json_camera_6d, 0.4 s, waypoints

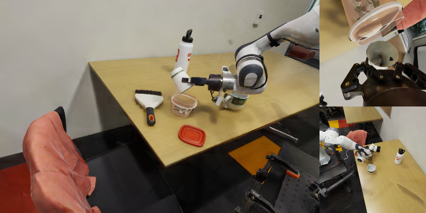R 107 -118 921, -98 -8 16, -17 5 -98, 78. Camera 544, 16 -82 -55
{"arm": {"position": [0.107, -0.118, 0.921], "rotation": [-0.073, 0.995, 0.064, -0.169, 0.051, -0.984], "gripper": 0.078}}

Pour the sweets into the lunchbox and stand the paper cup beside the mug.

{"arm": {"position": [0.108, -0.128, 0.921], "rotation": [-0.089, 0.966, -0.243, -0.161, -0.255, -0.953], "gripper": 0.077}}
